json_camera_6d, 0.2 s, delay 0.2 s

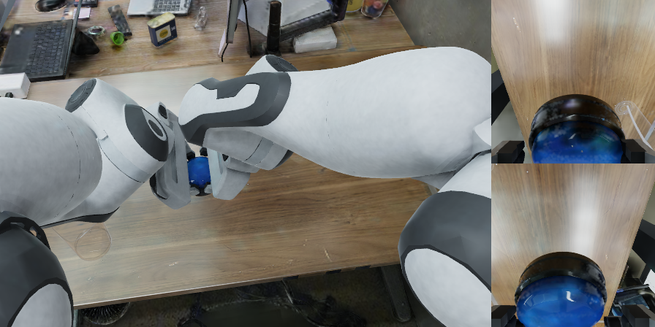R -78 10 806, -49 57 66, 16 80 -58, 78. L -111 17 811, 49 42 76, -16 -81 56, 72. Camera 880, 0 -58 -82
{"right": {"position": [-0.078, 0.010, 0.806], "rotation": [0.855, 0.180, 0.487, 0.160, 0.801, -0.577], "gripper": 0.078}, "left": {"position": [-0.111, 0.017, 0.811], "rotation": [-0.855, 0.397, 0.333, -0.160, -0.814, 0.558], "gripper": 0.072}}

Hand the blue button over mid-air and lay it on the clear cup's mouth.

{"right": {"position": [-0.045, -0.035, 0.812], "rotation": [0.871, 0.003, 0.492, 0.294, 0.799, -0.525], "gripper": 0.078}, "left": {"position": [-0.162, 0.037, 0.803], "rotation": [-0.865, 0.270, 0.423, 0.028, -0.815, 0.578], "gripper": 0.067}}
